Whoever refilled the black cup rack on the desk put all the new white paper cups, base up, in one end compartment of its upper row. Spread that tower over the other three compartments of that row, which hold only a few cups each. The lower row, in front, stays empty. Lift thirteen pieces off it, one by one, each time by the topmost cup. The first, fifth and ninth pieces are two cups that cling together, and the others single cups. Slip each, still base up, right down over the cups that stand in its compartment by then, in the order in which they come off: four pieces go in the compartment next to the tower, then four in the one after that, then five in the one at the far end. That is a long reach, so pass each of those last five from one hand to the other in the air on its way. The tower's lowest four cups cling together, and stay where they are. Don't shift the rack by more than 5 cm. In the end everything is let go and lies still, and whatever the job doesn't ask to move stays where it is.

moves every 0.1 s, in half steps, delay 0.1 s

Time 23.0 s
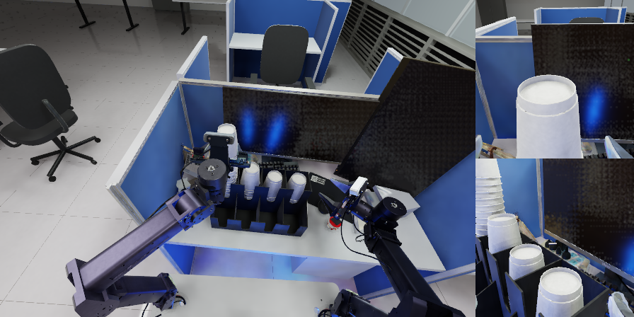C547 R587646349430503571571502570088 L493606361509500600600501491084

hold
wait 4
L501500512
L502500526
L506498552
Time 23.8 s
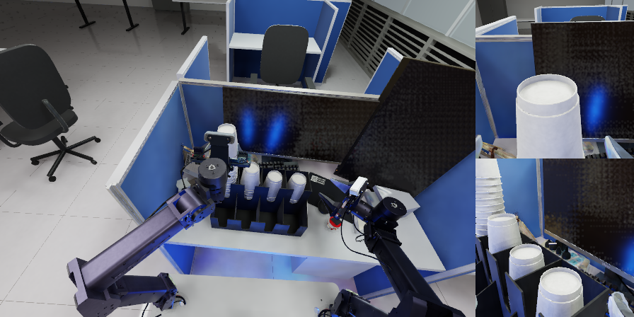C547 R587646349430503571571502570088 L493606363508501600600502492084

L508494570
L508494568502500498495
L507492556502502498495
L505488536502502496495
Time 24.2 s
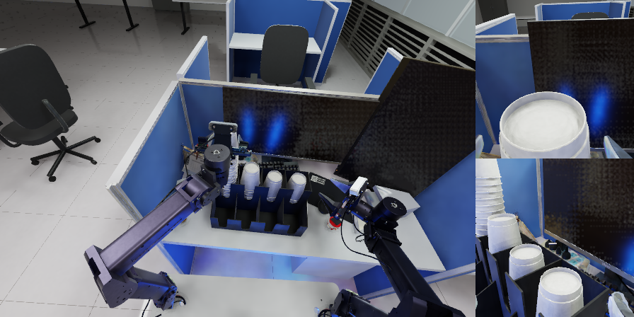C547 R587646349430503571571502570088 L495607376508502600600503492080

L502490522
L501492508502500498478
L500496502502500498479
L500494500502500498488
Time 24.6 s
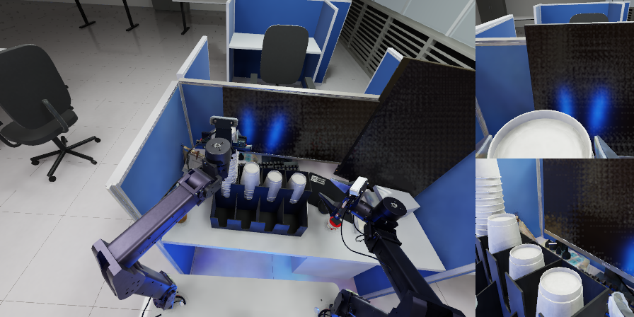C547 R587646349430503571571502570088 L495606379509502600600502491064

L500494500502500498495
L500494500502500498495
L500494500502500498495
L500480498502500498505
L500464496
L499430492504500500500
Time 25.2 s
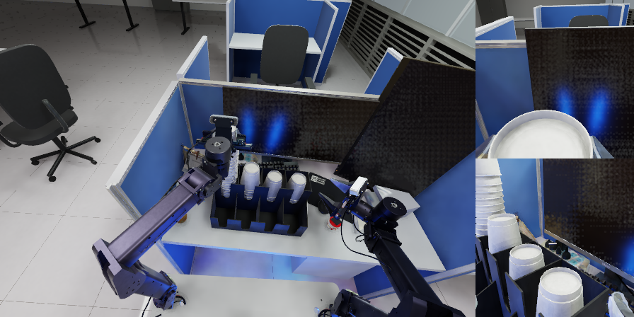C547 R587646349430503571571502570088 L495602379509500600600501491063

L499406490504500500500
L499392488506498501500
L499392486508498503500
L522426474504498506500
